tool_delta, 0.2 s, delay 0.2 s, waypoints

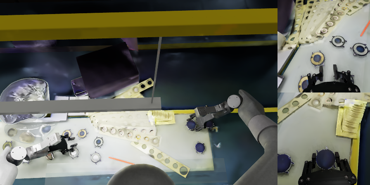R 269 1143 320, -66 72 -20, -28 0 96, 48. L -329 1132 226, 71 60 36, 43 3 -90, 26. Camera 1181, 0 92 40, 100 0 0

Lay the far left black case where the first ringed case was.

R522467521500501501494 L528544536484494513494
